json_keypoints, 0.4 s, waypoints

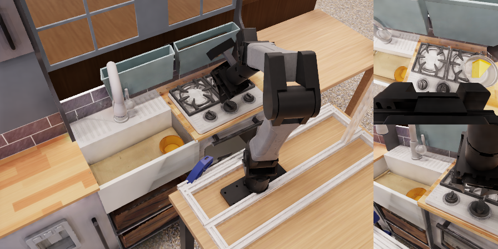R 267 -88 63, 54 15 -83, 22 -97 -3, 36. Camera -318 420 812, 56 -34 -75, -52 -85 0
{"arm": {"points": [202.1, -105.8, 162.2, 261.0, -60.3, 63.9, 273.7, -115.2, 62.3]}}

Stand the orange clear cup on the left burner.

{"arm": {"points": [209.6, 71.6, 161.1, 257.7, 110.7, 54.4, 263.7, 54.1, 51.7]}}
